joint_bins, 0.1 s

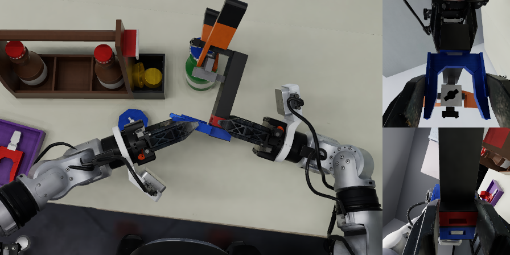R joints -42 -35 18 27 89 59 52, 298 -24 172, 15 96 24, 35 18 -92, 30. L joints -44 71 -55 -17 50 -10 24, 288 29 177, 45 -89 3, 34 14 -93, 55. Camera 80 3 967, 25 3 -97, 11 -99 0

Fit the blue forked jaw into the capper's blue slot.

128 128 128 128 128 128 128 0 128 126 127 129 129 128 128 45
